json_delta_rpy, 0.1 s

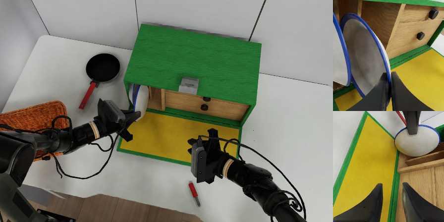R 292 -69 168, 44 74 -51, 65 13 75, 24. L 373 122 143, 65 -69 -31, -63 -72 29, 3. Camera 12 -48 990, 42 8 -91, 20 -98 0

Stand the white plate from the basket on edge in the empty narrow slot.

{"left": {"position": {"x": 2.7, "y": -0.1, "z": 0.2}, "grip": 0.00}}
